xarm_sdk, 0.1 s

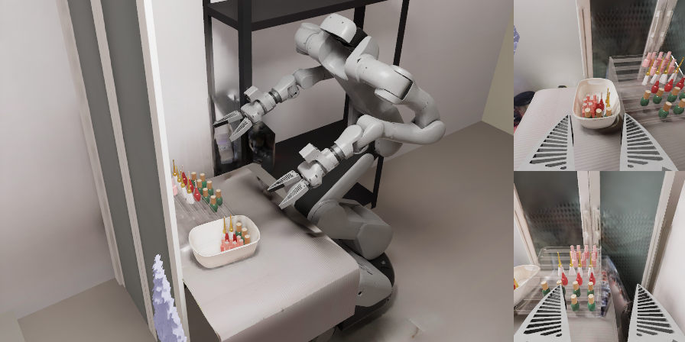R 344 -264 223, 94 -2 -35, -3 -100 -2, 119. L 383 156 179, 85 -17 -50, -20 -98 -1, 86. Camera 1243 1311 1272, -46 -69 -56, -83 56 0
right.set_servo_cartesian([343.6, -263.6, 223.0, -176.4, -69.6, -5.0])
right.set_gripper_position(844)
left.set_servo_cartesian([383.0, 156.3, 179.4, -178.6, -60.2, -13.0])
left.set_gripper_position(607)

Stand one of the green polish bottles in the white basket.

left.set_servo_cartesian([415.5, 107.1, 171.9, -177.2, -57.3, -20.2])
left.set_gripper_position(482)
